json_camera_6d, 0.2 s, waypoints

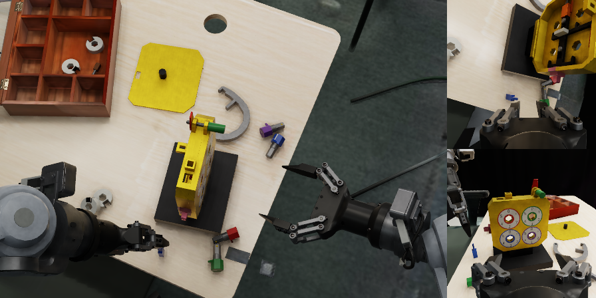R 81 68 946, -84 -24 49, 44 -83 35, 90. L -106 154 944, 50 21 84, 87 -20 -46, 28. Camera 1015, 0 -39 -92
{"right": {"position": [0.081, 0.068, 0.946], "rotation": [-0.322, -0.509, -0.799, 0.443, -0.826, 0.348], "gripper": 0.090}, "left": {"position": [-0.106, 0.154, 0.944], "rotation": [-0.068, -0.957, 0.283, 0.866, -0.197, -0.460], "gripper": 0.028}}

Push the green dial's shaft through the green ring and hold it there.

{"right": {"position": [0.081, 0.068, 0.946], "rotation": [-0.321, -0.509, -0.798, 0.443, -0.826, 0.349], "gripper": 0.090}, "left": {"position": [-0.092, 0.163, 0.941], "rotation": [-0.059, -0.959, 0.277, 0.891, -0.175, -0.418], "gripper": 0.029}}
